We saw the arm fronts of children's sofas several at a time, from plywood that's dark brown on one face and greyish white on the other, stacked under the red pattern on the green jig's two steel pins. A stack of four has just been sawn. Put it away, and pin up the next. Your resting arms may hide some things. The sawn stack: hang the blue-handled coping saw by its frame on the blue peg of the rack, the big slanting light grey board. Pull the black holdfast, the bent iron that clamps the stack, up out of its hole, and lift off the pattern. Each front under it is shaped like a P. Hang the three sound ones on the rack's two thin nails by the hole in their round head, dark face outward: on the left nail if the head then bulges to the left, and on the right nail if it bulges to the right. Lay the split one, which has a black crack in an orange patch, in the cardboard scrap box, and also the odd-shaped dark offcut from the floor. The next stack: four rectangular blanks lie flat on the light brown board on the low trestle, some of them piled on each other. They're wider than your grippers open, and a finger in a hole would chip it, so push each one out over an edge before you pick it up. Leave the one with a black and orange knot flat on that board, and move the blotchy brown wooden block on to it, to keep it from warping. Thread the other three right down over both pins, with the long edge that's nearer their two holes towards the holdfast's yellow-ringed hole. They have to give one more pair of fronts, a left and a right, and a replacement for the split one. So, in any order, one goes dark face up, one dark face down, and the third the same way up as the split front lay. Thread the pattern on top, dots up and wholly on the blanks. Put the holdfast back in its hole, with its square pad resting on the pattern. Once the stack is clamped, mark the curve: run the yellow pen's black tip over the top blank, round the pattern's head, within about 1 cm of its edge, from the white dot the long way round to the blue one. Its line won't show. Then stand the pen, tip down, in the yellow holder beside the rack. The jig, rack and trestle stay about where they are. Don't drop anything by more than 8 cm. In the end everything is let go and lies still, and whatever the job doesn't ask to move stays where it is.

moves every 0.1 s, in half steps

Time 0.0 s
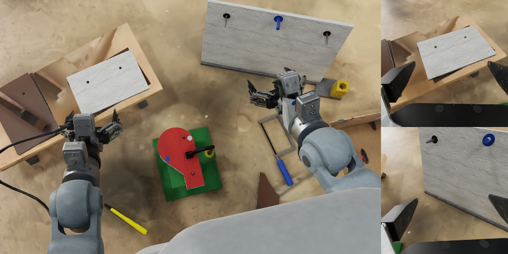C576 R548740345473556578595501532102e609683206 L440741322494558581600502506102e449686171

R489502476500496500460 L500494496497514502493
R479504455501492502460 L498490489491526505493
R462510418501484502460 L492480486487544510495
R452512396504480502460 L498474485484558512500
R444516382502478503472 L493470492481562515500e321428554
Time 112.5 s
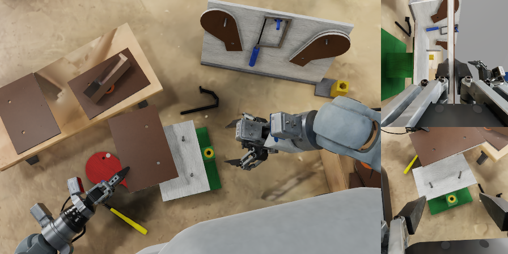C576 R519730295438579504507501600080e645653251 L461749285572500569499400501008e400668195

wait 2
L525502495500504500492
L551502489500508500492
L566502487502508499492
L565500488502506499492
L553502488500506500492
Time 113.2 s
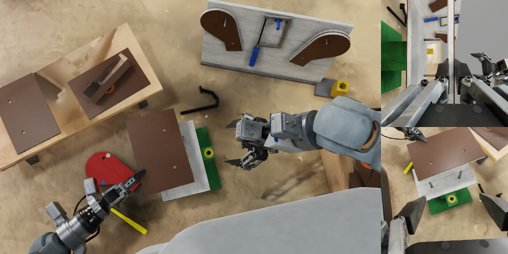C576 R519730295438579504507501600080e645653251 L471750283575500566500400500008e401669195

L546502488499506498492
L539502492
L534502492500504500492
L526504492
L520506495
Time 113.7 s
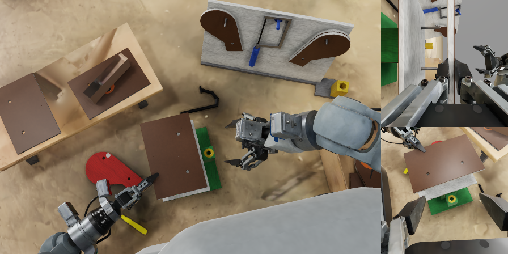C576 R519730295438579504507501600080e645653251 L480750281578500563499400500008e403671195

L517508497
L511510496
L505512497
L503510498
L502506499
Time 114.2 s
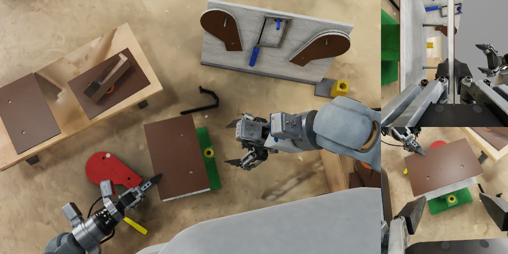C576 R519730295438579504507501600080e645653251 L482752281578500563499400501008e404672195

L502504499
L502504499
L503504498
L503502498
hold
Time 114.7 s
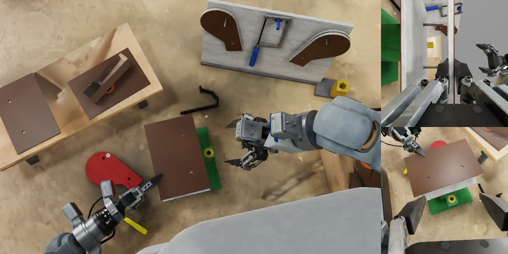C576 R519730295438579504507501600080e645653251 L482752281578500563499400500008e404673196

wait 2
L502504499500502500492
L502506499
L500508500
L500510500
L500512500
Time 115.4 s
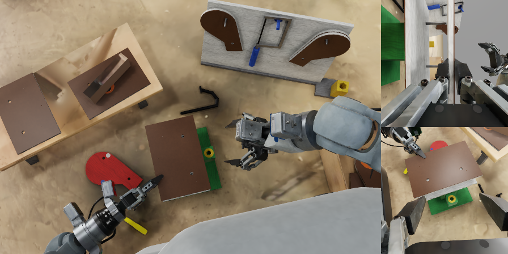C576 R519730295438579504507501600080e645653251 L482754280578500562499400500008e405674196

L500512500
L500512500
L500514500
L498514501
L498514501
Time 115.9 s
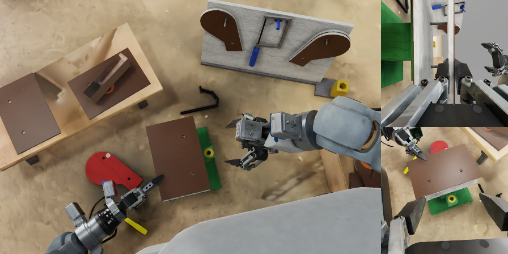C576 R519730295438579504507501600080e645653251 L482757280578499562499400500008e407676197

L499508498
hold
hold
hold
L499512498
L500522500
